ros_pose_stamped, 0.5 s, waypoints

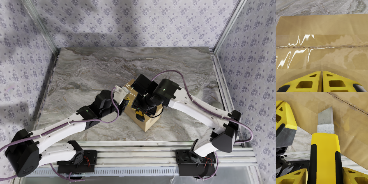R 173 -14 224, 12 36 -93, -33 -87 -38, 35. L 254 47 174, 61 -62 -50, -71 -70 0, 0. Camera -160 -5 957, 50 0 -86, -1 -100 0
right_pose: {position: {x: 0.1727, y: -0.0137, z: 0.2245}, orientation: {x: -0.966, y: 0.176, z: -0.028, w: 0.189}}
right_gripper: {position: 0.0350}
left_pose: {position: {x: 0.2541, y: 0.0469, z: 0.1740}, orientation: {x: 0.799, y: -0.332, z: 0.462, w: 0.194}}
left_gripper: {position: 0.0000}

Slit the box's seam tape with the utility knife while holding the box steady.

right_pose: {position: {x: 0.1879, y: 0.0006, z: 0.2257}, orientation: {x: -0.961, y: 0.182, z: -0.083, w: 0.190}}
right_gripper: {position: 0.0000}
left_pose: {position: {x: 0.2507, y: 0.0502, z: 0.1648}, orientation: {x: 0.807, y: -0.336, z: 0.447, w: 0.188}}
